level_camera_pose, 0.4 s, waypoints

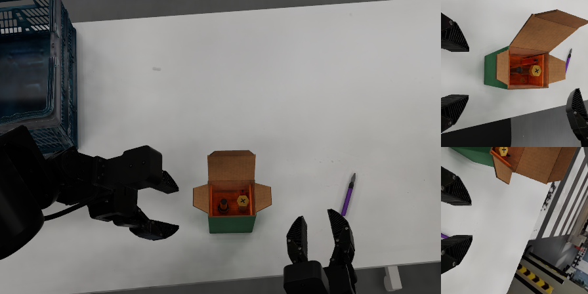R 158 778 197, 6 44 90, 91 -39 13, 41. L -87 808 230, 57 82 3, 4 1 -100, 60. Camera 905, 0 92 39, 100 0 0
R540694299506544590591461513041 L478702307557582503504501400060

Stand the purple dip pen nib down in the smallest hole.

R551707298532527591595498467041
